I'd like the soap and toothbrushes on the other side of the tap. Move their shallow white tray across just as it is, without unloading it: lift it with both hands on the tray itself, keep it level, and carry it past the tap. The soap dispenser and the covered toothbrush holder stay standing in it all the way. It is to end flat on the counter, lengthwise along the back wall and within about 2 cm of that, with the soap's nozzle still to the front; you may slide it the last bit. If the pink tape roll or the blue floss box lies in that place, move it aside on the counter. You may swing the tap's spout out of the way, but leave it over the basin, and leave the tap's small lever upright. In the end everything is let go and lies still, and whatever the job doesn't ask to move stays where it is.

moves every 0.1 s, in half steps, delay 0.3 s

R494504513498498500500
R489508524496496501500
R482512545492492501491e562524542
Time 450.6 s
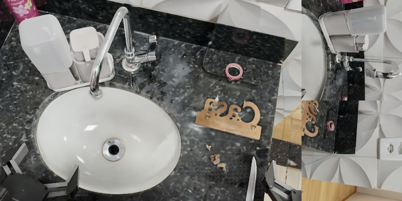C569 R573662283511527596599497490107e549646147 L454665288537527589592499462106e408621161

R474518560490490501491e577532560
R474510560494488497493
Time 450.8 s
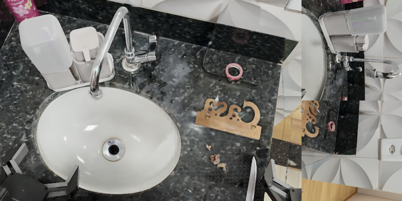C569 R571663285509529595600498491107e552648149 L454665288537527589592499462106e408621161

R474510560492490499490
R475514564490490501491
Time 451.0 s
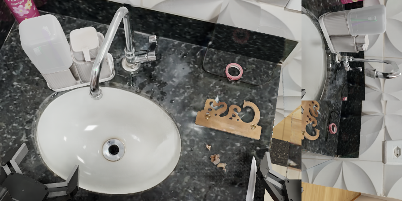C569 R569666291506533594600498494100e557651154 L454665288537527589592499462106e408621161

R471512569492488501494e542524583
R482506543496492499500e537510551
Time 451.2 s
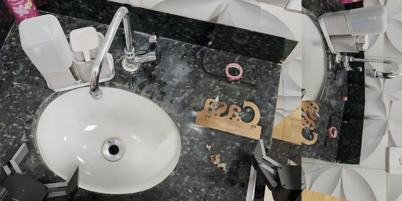C569 R567668296503537593600498498096e561654162 L454665288537527589592499462106e408621161

R486506542495492497492
R475518556490490499492
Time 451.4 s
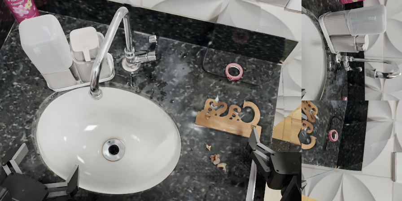C569 R563670303499540591600499502090e564656169 L454665288537527589592499462106e408621161

R473514566490490501494
R482502545496494501500
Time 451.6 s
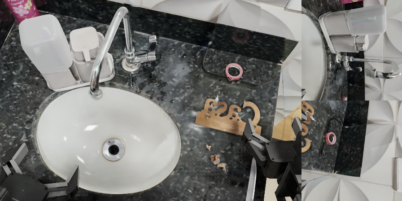C569 R562671307497542591600498504088e567658175 L454665288537527589592499462106e408621161

R485504536496494501492e518500546
R483512537494494499492e521498548
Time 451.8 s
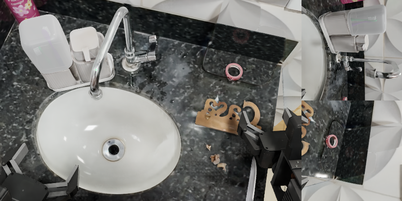C569 R560673313494546588600498508083e568659182 L454665288537527589592499462106e408621161

R487508538495494497495
R486506530496494499500
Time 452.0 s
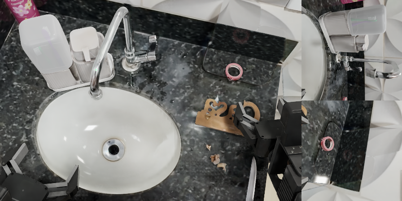C569 R558673316492547588600499509082e569659186 L454665288537527589592499462106e408621161

R489506524496496501500
R491504519
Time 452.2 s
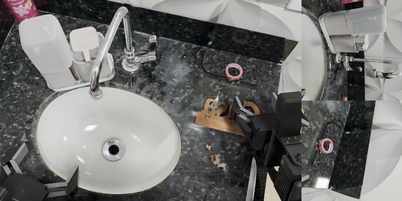C569 R556675320491549587599498512076e571659192 L454665288537527589592499462106e408621161

R493502511498498500500
R495502509e514494514
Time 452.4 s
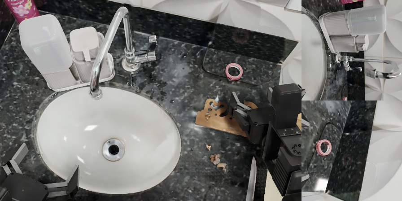C569 R556676323490550586599498513076e571659195 L454665288537527589592499462106e408621161

R493504511498496500500e516494516
R496506513
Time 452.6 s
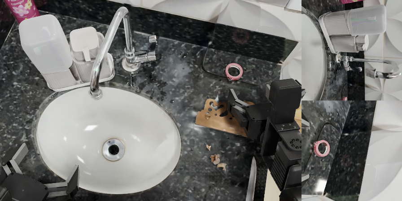C569 R555676324489551585599498514076e572659197 L454665288537527589592499462106e408621161

R496504513498498498500
R493504511
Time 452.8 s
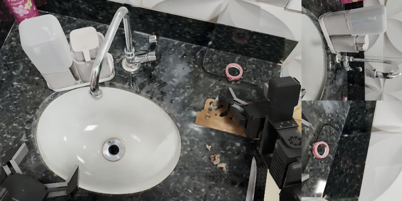C569 R554676325488551585599499515076e573658198 L454665288537527589592499462106e408621161

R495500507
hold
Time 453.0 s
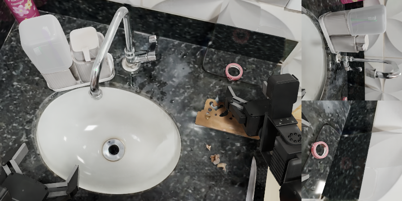C569 R554677326488552584599498515076e573658200 L454665288537527589592499462106e408621161

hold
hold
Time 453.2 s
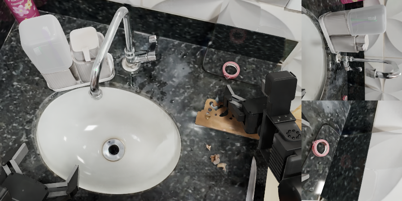C569 R553677327488552584599498516076e573658201 L454665288537527589592499462106e408621161

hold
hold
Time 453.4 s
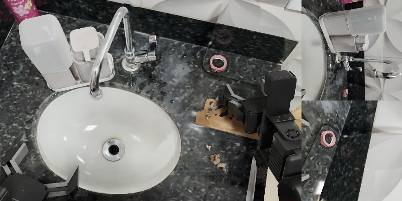C569 R553677327488552584599498516076e573658201 L454665288537527589592499462106e408621161

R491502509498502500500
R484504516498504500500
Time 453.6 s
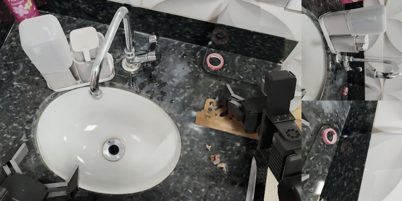C569 R553677327488552584599498516076e573658201 L454665288537527589592499462106e408621161

R464502533500508502500
R451506543500512500500
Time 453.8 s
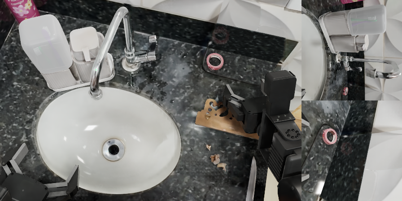C569 R553677328488553584599498515076e572658202 L454665288537527589592499462106e408621161

R456502532500506502500e478500533
R463508535500506502500e489494536
